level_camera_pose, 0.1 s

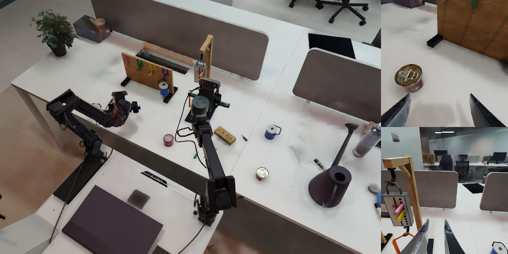R 100 818 822, 39 2 92, 92 -1 -39, 20. L -341 1111 997, -6 40 91, 100 -5 8, 74. Camera 1189, 0 80 60, 100 0 0
R525704456539502592592499461020 L415778499494540591600495508074

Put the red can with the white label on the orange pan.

L410780500485541590598497518074
